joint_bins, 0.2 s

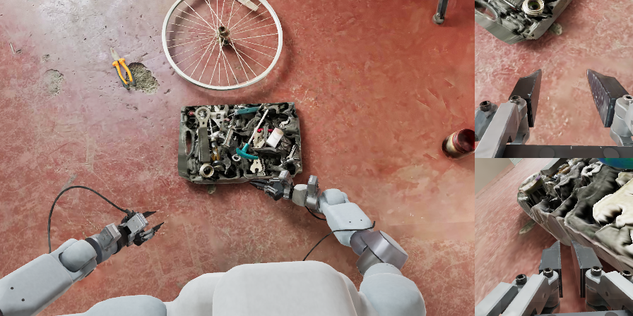R joints -46 73 -19 28 46 22 -58, 381 -22 26, 33 89 -30, 75 -44 -49, 12. L joints 2 3 94 -110 -42 -12 10, 246 290 213, 39 -54 -74, -81 -58 -1, 42. Camera 120 47 1452, 24 -1 -97, -5 -100 0

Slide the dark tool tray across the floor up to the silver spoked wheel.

128 126 128 132 128 127 131 38 128 128 128 128 128 128 128 105
